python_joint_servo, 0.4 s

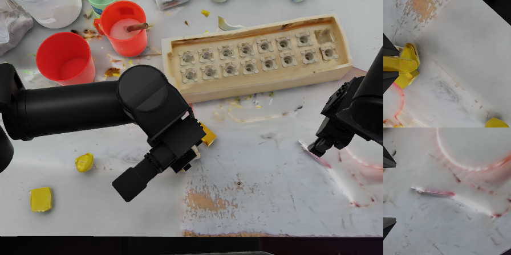R joints -104 -61 116 -119 90 -72 4, 330 -291 134, -1 -1 -100, -83 55 0, 65. L joints -71 26 -92 -104 -32 -58 -86, 291 42 115, 8 8 -99, 75 66 12, 21. Camera 155 -5 857, 26 1 -97, 0 -100 -1
right.servo_j([-1.817, -1.061, 2.029, -2.078, 1.571, -1.262, 0.063])
right.gripper.move(0.065)
left.servo_j([-1.243, 0.450, -1.614, -1.815, -0.558, -1.016, -1.505])
left.gripper.move(0.021)

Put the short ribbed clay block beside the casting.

left.servo_j([-1.297, 0.267, -1.665, -1.756, -0.593, -1.182, -1.438])
left.gripper.move(0.015)
